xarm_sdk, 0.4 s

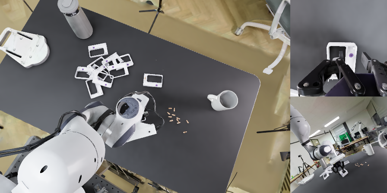R 450 -77 32, 0 0 -100, -68 73 0, 44. Camera 400 -163 964, 18 9 -98, 47 -88 0
arm.set_servo_cartesian([449.7, -76.9, 32.0, 179.9, 0.1, -136.8])
arm.set_gripper_position(430)

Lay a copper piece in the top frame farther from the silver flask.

arm.set_servo_cartesian([466.4, -111.3, 59.1, 180.1, 0.0, -133.1])
arm.set_gripper_position(191)
